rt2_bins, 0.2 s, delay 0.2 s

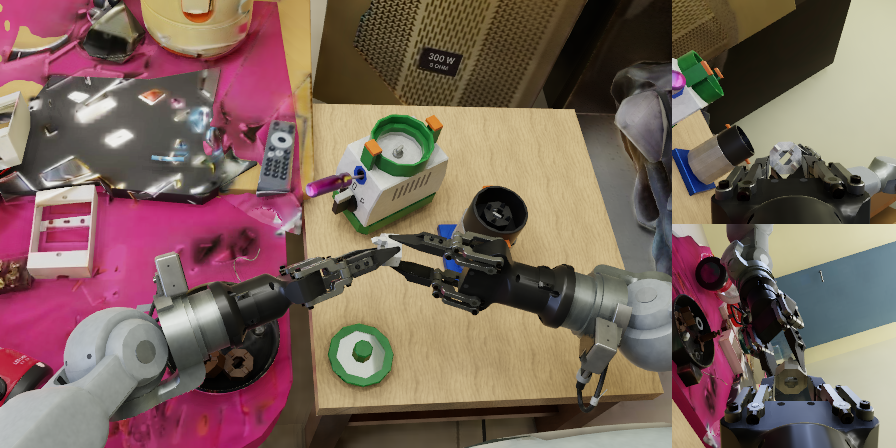R 376 12 180, 31 95 1, 27 -10 96, 35. L 374 26 179, 34 -94 8, -49 -10 86, 35. Camera 3 205 869, 50 -16 -85, -9 -99 14

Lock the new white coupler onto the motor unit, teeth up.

0 128 128 128 128 128 128 133 128 128 128 128 128 128 255
